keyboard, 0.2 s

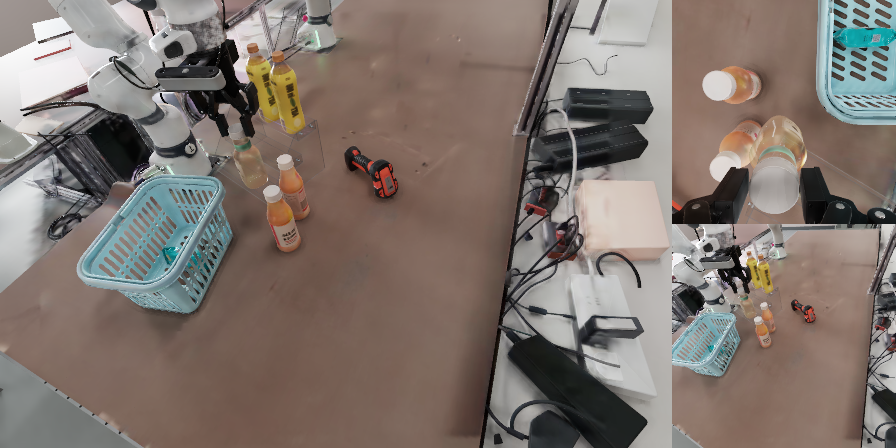R -266 416 656, 0 100 1, -98 0 18, 40. Camera 718, -8 75 65, 99 11 0

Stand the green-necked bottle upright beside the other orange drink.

> f52 s13 e1 x40
